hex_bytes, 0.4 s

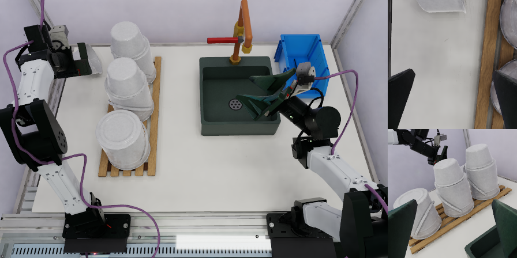R 134 620 463, -78 -33 54, 47 26 84, 86. L -410 782 658, 1 72 69, 99 -9 7, 87. Camera 943, -1 88 48, 100 1 0

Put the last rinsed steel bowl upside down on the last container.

800800800800800800000855743A0F77581D5F2002
